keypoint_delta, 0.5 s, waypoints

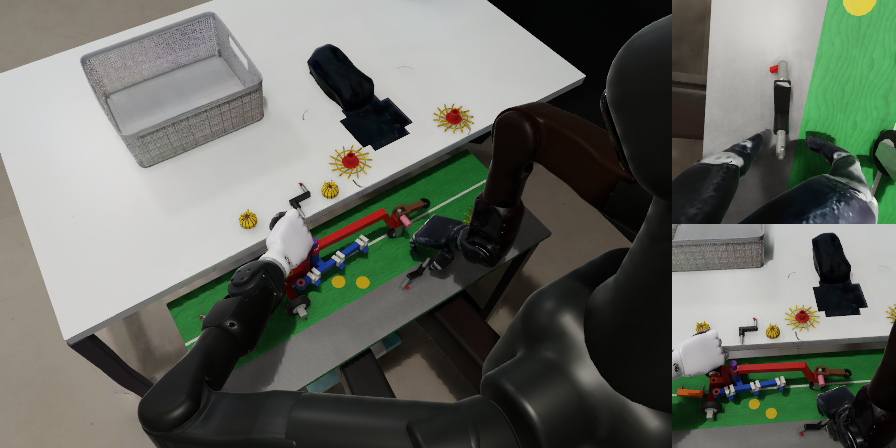R 191 969 534, -7 100 -6, -67 0 74, 36, tips 1 85 169, -1 138 184, -14 93 121, -32 100 124, -51 106 119. L -104 858 515, -40 75 52, 76 -5 65, 26, tips -4 99 163, -4 148 168, 12 111 112, 28 109 113, 48 110 110. Camera 882, 0 84 55, 100 0 0

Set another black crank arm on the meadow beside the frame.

R500500500504500496496500505t500501500i500499500 L386582403471533436504528393t500499500i500501500m500500500r500500500l500500500
